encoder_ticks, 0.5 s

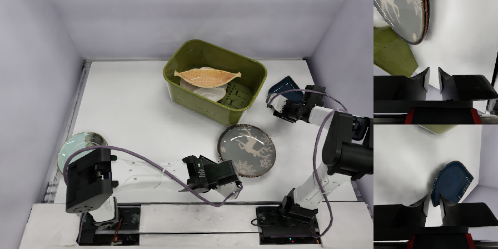R joints -15 102 55 -5 -25 -80, 423 -382 35, 63 25 -73, 77 -36 53, 28. L joints -77 97 64 -35 -25 46, 166 -18 89, 48 -25 -84, -73 41 -54, 24. Camera -108 43 854, 49 0 -87, -1 -100 0
1873,3214,2671,1991,1765,1132,28,1169,3150,2777,1654,1760,2576,24

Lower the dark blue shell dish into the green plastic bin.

1864,3242,2676,2014,1756,1127,4,1183,3075,2679,1548,1663,2332,24
